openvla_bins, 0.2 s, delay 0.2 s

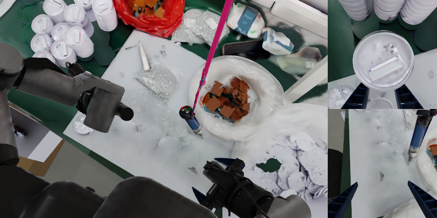R 122 187 1016, -48 -20 86, 63 -76 18, 100. L -223 -45 1145, -31 -14 94, 74 -66 15, 39. Camera 1136, 0 -23 -97

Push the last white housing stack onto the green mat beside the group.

128 128 128 128 128 128 255 114 118 130 132 124 128 97
